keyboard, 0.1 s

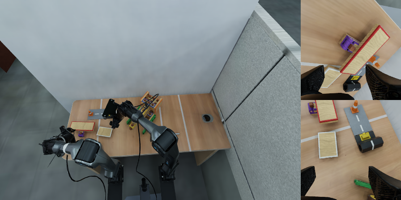R -208 856 445, -41 89 21, 28 -10 95, 84. L -444 915 352, 10 83 55, -59 -40 70, 66. Camera 1026, 0 83 56, 100 0 0

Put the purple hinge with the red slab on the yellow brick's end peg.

R> d16 r12 w11 i1 e2 j1 L> a3 f10 w2 i1 q8 l6
